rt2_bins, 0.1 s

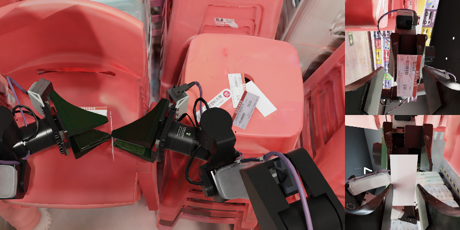R 355 48 171, 33 94 -3, -2 -2 -100, 36. L 381 86 161, 45 -89 -4, 8 -1 100, 60. Camera 2 -1 928, 47 -6 -88, -3 -100 6

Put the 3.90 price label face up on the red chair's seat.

0 128 128 128 128 128 128 170 128 126 128 128 128 128 78
